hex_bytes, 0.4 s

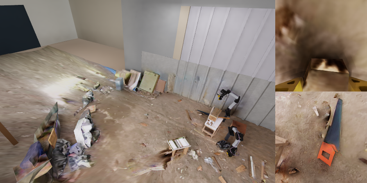R 1761 1784 2260, -42 89 19, 40 0 92, 94. L 1656 2349 1292, 0 100 -4, -14 -4 -99, 38. Camera 2089, 0 58 81, 100 0 0

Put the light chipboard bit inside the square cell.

8008008008008008000008048045D180C8067ECFFF
